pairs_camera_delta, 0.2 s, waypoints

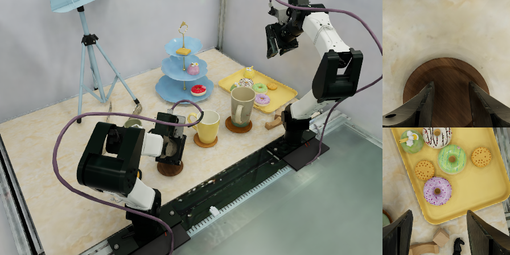R 316 -283 1154, -25 9 96, 93 -24 27, 52. L -62 107 1043, 18 10 98, 97 17 -20, 33. Camera 797, 0 -75 -66

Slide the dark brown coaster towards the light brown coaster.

R: position x=+0 y=+0 z=+0 | L: position x=+17 y=-19 z=+25 rotation rx=+0.7 ry=+1.1 rz=+0.9 grip=+1
